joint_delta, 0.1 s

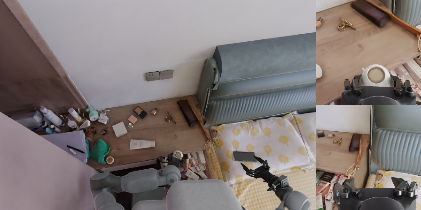R joints 82 -73 -85 116 5 -29 -79, 291 -452 199, 74 32 -59, 39 -92 -1, 89. L joints 29 -66 52 -113 -85 27 -77, 361 -72 73, 57 -22 -79, -36 -93 0, 65. Camera 63 53 1361, 46 -1 -89, -3 -100 -1

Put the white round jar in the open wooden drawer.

L485497551501522503536493
